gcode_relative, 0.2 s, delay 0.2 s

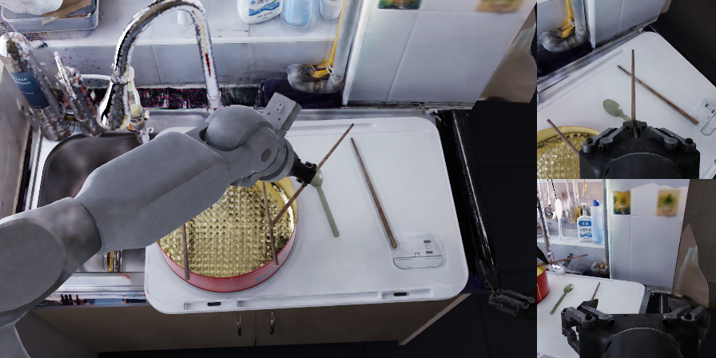R 421 -348 160, 93 24 -27, 25 -97 2, 102. L 595 -38 134, 28 -42 -87, -65 -75 15, 6. Camera 95 64 1095, 46 -2 -89, -5 -100 0

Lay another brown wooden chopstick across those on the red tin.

T2 G91 G1 X-7.0 Y40.5 Z-2.7 A1.5 B-0.5 C-12.4 S0.0
